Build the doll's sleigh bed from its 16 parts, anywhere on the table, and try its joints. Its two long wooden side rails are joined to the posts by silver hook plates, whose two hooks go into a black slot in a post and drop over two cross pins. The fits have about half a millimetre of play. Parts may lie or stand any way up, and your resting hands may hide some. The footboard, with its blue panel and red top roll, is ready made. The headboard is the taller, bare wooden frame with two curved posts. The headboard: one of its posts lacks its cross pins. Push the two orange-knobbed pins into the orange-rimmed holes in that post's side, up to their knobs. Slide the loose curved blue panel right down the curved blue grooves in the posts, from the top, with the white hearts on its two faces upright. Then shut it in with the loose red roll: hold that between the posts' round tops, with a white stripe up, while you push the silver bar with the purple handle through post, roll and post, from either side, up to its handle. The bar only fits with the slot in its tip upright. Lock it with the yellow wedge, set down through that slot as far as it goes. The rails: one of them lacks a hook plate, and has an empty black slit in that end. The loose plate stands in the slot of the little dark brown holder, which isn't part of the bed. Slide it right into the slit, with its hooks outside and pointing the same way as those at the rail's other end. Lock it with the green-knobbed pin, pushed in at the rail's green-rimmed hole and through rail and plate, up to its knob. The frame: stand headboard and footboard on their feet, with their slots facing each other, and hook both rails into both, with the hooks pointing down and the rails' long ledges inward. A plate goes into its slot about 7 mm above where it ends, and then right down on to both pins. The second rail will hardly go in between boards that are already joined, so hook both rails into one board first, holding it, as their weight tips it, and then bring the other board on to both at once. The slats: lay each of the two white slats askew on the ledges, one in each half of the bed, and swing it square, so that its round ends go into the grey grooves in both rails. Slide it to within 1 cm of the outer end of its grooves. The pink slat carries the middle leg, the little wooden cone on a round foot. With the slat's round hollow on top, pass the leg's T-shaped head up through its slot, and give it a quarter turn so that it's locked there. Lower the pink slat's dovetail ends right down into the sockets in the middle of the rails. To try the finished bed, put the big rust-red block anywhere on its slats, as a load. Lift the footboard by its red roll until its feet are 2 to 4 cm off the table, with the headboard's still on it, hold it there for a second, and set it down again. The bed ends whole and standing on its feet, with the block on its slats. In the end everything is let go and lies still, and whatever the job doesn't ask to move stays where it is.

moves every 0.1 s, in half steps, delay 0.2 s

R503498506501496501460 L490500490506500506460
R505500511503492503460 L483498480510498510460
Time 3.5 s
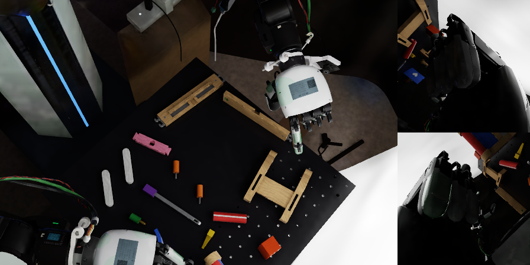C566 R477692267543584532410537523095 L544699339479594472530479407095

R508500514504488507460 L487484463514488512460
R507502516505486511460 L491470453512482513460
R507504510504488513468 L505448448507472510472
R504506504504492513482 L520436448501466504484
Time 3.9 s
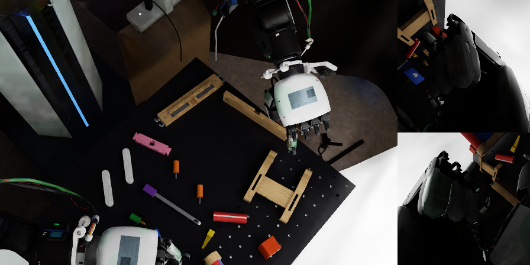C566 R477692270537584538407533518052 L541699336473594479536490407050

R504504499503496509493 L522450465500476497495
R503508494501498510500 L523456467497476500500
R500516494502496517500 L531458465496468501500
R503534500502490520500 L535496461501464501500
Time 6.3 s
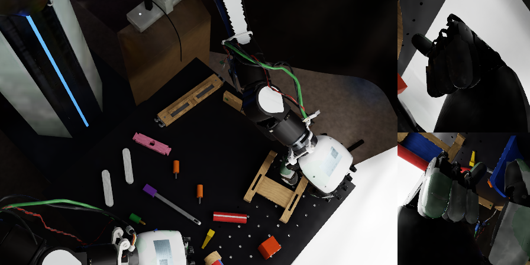C566 R478712275503587550400501503028 L552716312480593468586501449028

L506500503
L506500503
L504500502
hold
hold
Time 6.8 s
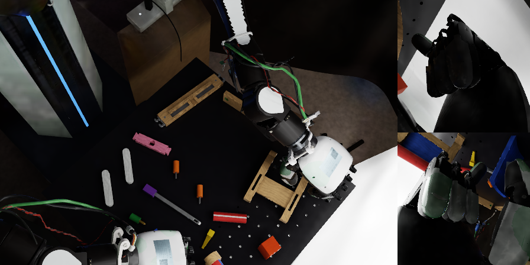C566 R478712275503587550400501503028 L552716312480593468586501449028

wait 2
R501508504500498503500 L499508499
R501514510 L499514499
R502516514 L497518497
R501514510 L497514497
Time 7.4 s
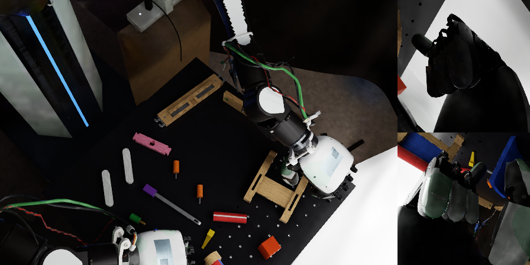C566 R478712275502587550400501502028 L552716312481593468586500449028

R501514510 L496514496501500499500
R501514507 L497514497
R500516508 L496518496
R501514507 L497516497
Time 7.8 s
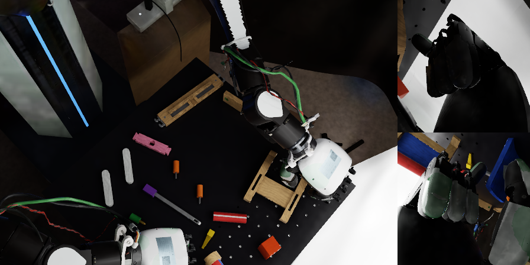C566 R478715277501587550400500502028 L552719312481593468586500449028

R498508504501500501474 L497508497500500500474
R500504503501500499474 L496504498500500500474
R500500500501500499485 L499500499500500500485
L499500499500500500489
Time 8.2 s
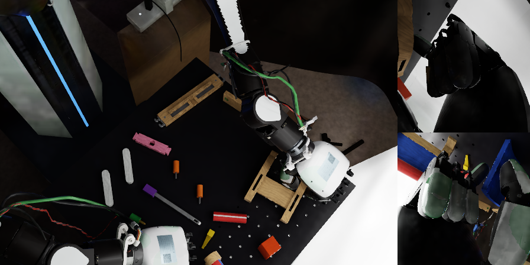C566 R478717278501587550400500502012 L552721311481593469586500449016

L499500499500500500489
L499500499500500500490
hold
hold
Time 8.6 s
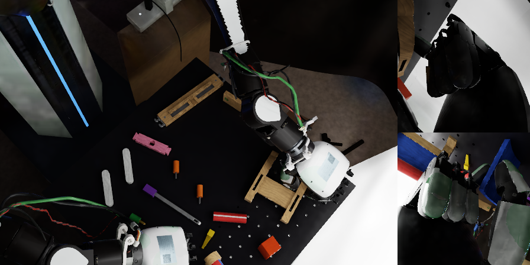C566 R478717278502586551400501502007 L552721311481593468586500449015

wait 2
L499478499
L500456500
L499432501503504500490
L501414499503506500490
L507432499
L504432499500506500490
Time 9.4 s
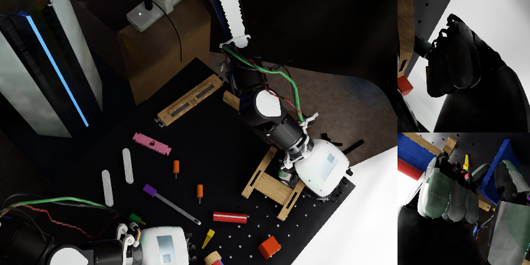C566 R478717278502586551400501502007 L550715312480594473584502446015

L496428504506512500490
L492418500504512502490
L490412498503516500490
L490414501501518501490
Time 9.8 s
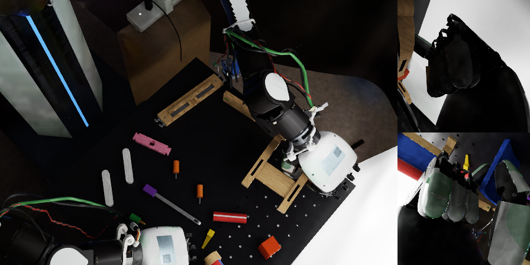C566 R478717278502586551400501502007 L549703312479595479580505441015

L489414503500518500490
L491420503500524494490
L490426501500532492490
L493466496499534487490
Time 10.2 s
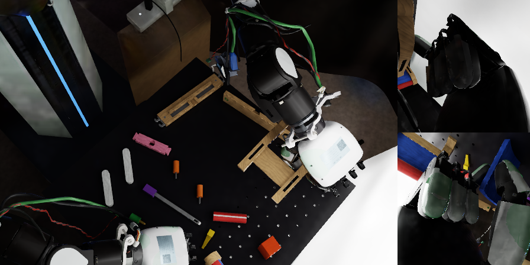C566 R478717278501586551400501502007 L546688312477597487571507430015

L500498492495532483490
L503520494496532479490
L503530497499532479490
L500528494498532477490
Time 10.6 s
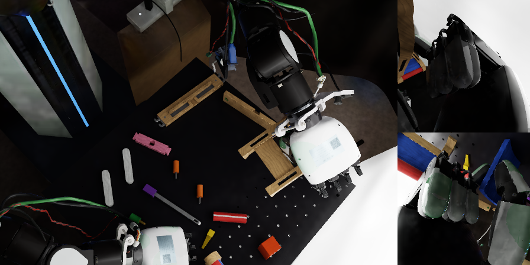C566 R478717278501586551400501502007 L544682310485598491553500415015

L496526493496532479490
L490524493495534477490
L489524494493534479490
L486522497493534479490
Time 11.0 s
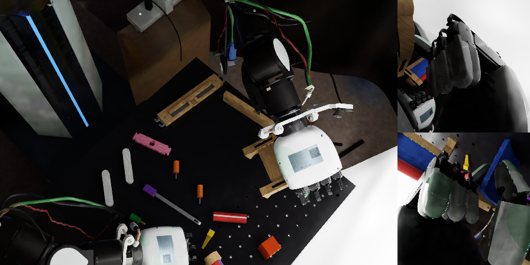C566 R478717278501586551400501502007 L543687308499600491531492405015

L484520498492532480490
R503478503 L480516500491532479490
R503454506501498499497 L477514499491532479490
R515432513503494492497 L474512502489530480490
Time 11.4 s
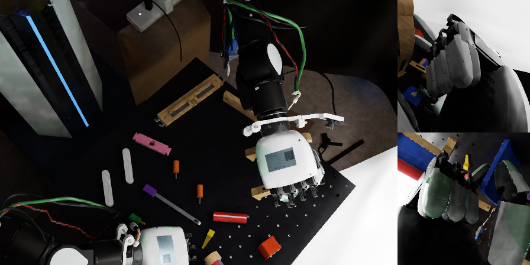C566 R478717278501586551400500502007 L540691306511598486507485401015

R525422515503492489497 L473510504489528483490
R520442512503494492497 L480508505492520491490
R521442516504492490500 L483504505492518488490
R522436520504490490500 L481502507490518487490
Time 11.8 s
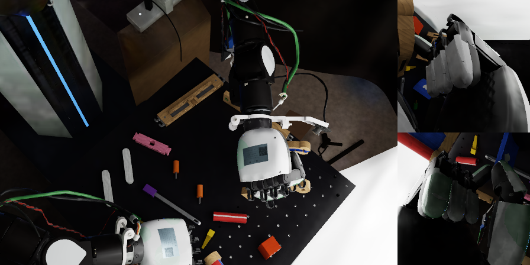C566 R481706280502585552400503499000 L534694305520595476484479404015

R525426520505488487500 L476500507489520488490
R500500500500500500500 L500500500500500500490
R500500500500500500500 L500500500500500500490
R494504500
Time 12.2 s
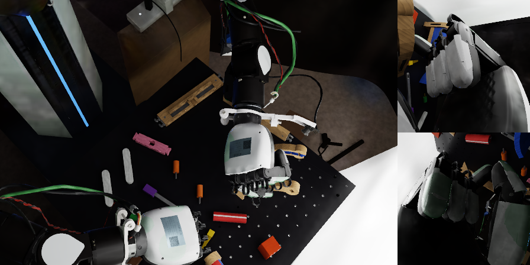C566 R484696283504584555401509494000 L530695306523592469472476407015

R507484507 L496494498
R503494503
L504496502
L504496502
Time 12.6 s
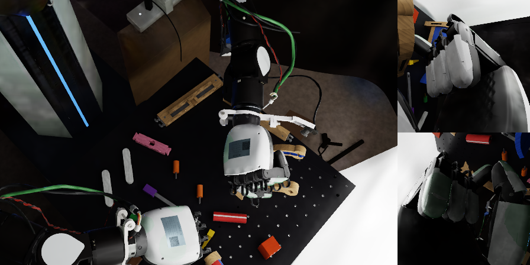C566 R484696282503584554401508493000 L530695306524592469472476407015

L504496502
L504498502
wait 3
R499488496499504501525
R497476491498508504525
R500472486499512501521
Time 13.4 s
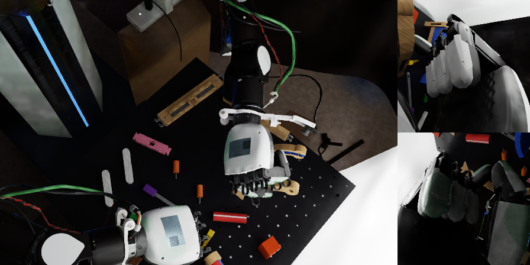C566 R484696283503584554400507494001 L530695306524592469472476407015

R505474482497514500513
R502516482496512501509
R503548486496510501507
R497554491497508506506
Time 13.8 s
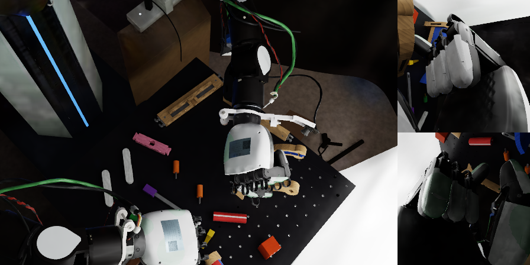C566 R484693280505584553400505502017 L530695306524592469472476407015

R496552496498506507505
R499544499498504504505
R499540499498504504505
R497536500498502504505
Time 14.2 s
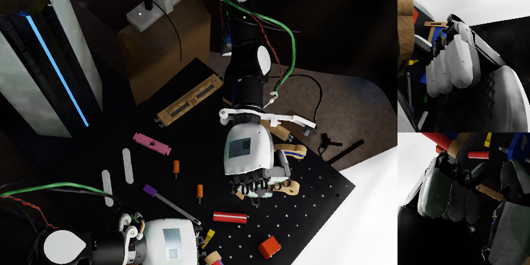C566 R483701278506585552400504506018 L530695306524592469472476407015

R500524500500502503505
R500520503
R501516504
R501518507
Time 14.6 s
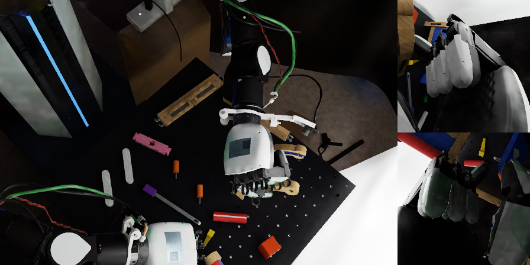C566 R483707278505586551400502508018 L530695306524592469472476407015

R501518507
R501518510
R501514510
R501508507
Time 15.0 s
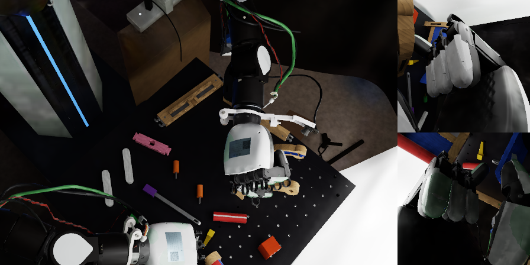C566 R483709278506586551400502509018 L530695306524592469472476407014

R501504504
R503502503
R503502503
hold
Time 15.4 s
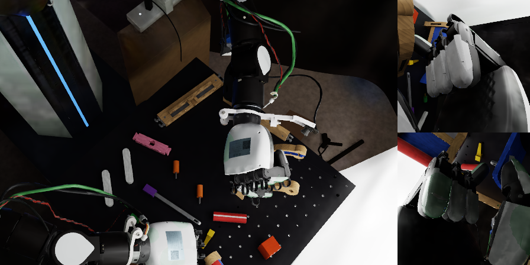C566 R483710279505586551400501509018 L530695306524592469472476407014

hold
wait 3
R499510501
R498518504
R497522506
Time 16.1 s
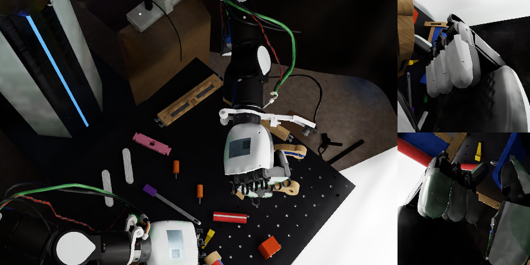C566 R483711279506586551400502508018 L530695306524592469472476407014

R498514504
R499512501499500501500
R499514501
R497516503
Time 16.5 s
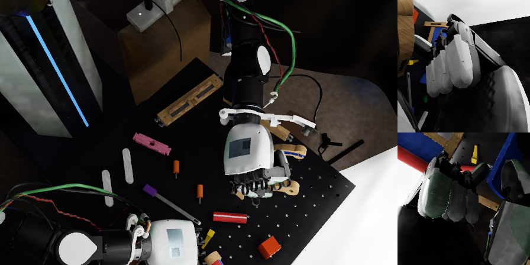C566 R483714281505586551400501508018 L530695306524592469472476407014

R498518504
R500512503
R500506503500500503479
R500500500499500501479
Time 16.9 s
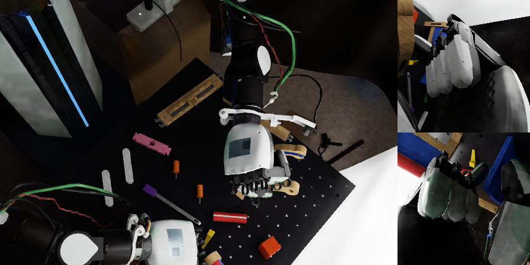C566 R483716281505586550400501508018 L530695306524592469472476407014

R500498497500500500488
hold
hold
hold
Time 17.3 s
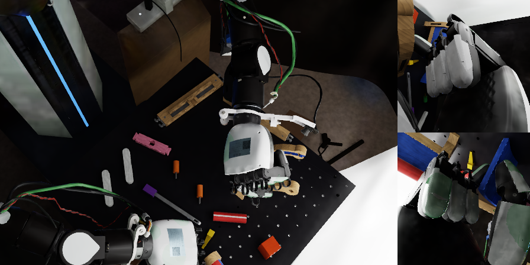C566 R482717281504586550400500508007 L530695306524592469472476407014

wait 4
L484502504499506499490
L469504508494512497490
R501480504 L446500513489520494490
R503458509501498499497 L433500520486522494490
R507448519502494490497 L427492525483522497490
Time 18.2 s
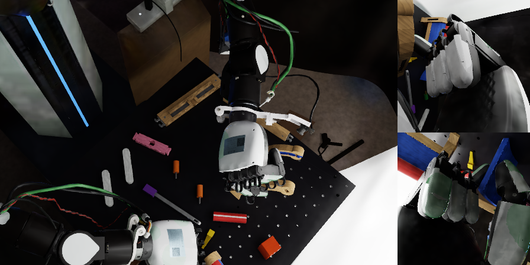C566 R482717281504586550400500508007 L527694306524590464466473410014

R507450524503490486497 L426488529482522498490
R501462527505492487497 L437486530483518497490
R499460534505490485497 L443482533482514498490
R502456542505488479497 L444474537479512498490
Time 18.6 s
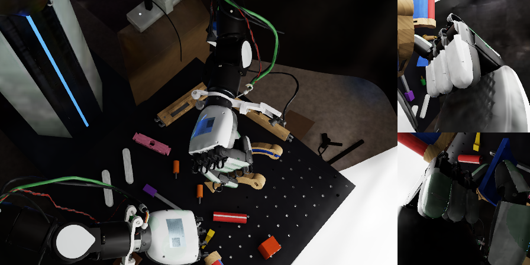C566 R484709285507585552400505504007 L513692310522584451452465419014

R499454545505488479497 L443472538479512498490
R497450547505490476497 L440476538477512497490
R497444547505492473497 L437480538476512495490
R493454539505494479497 L446488530482512498490
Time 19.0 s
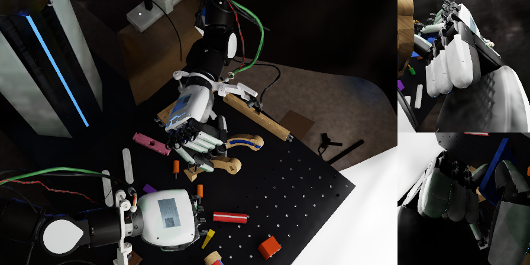C566 R485700292515582555402520497007 L502687316519575437445455430014

R494454534505498479497 L440500524483514497490
R498448532503500475497 L434506521482518492490
R495452532503498477497 L433510520483518494490
R498470544503492480497 L429514524483518497490
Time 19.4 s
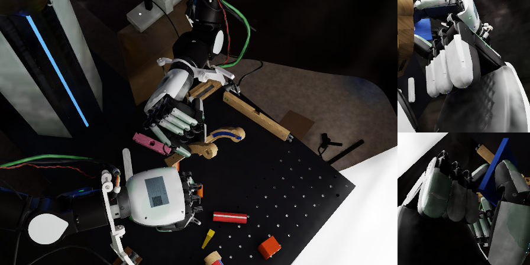C566 R487690299528577557407537495007 L492685321517564425437449441014

R503482550503488477497 L427510531480518500490
R506490552503486480497 L433510531482518501490
R506496555503486480497 L440508533483514502490
R509498555505488479497 L450504531484510504490
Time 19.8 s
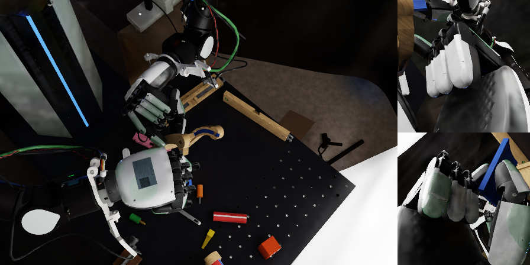C566 R487683305537571559415552492007 L480686326511553416429445456014

R506502555505488482497 L455504529487510504490
R503506544505490487497 L466504522491508503490
R503502538506492486497 L477502516493506504490
R502498531506496483497 L483500514493504504490
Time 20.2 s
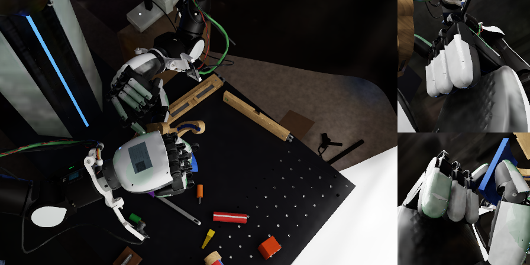C566 R489682313543565563423563488007 L471687332504545411426441467014

R502500528505496485497 L484498512493502501490
R501502527505496487497 L486500511496502501490
R502500526503496489497 L488500508
R502498523506500483497 L494498506
